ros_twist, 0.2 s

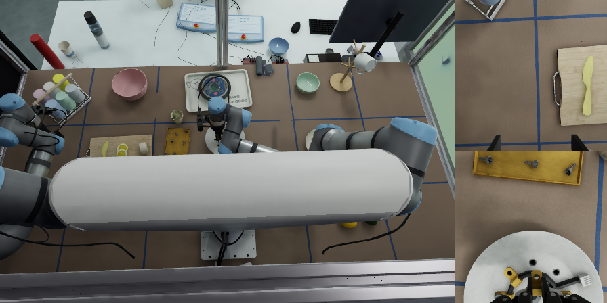R 480 33 75, 0 -1 -100, 100 3 0, 14. L 390 809 215, -13 2 -99, -4 -100 -2, 88. Camera -165 23 1438, 37 -2 -93, -4 -100 1

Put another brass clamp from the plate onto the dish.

right_twist: {linear: {x: 0.002, y: -0.004, z: 0.001}, angular: {x: 0.00, y: 0.00, z: 0.00}}
right_gripper: {position: 0.000}
left_twist: {linear: {x: 0.000, y: 0.000, z: 0.000}, angular: {x: 0.00, y: 0.00, z: 0.00}}
left_gripper: {position: 0.088}
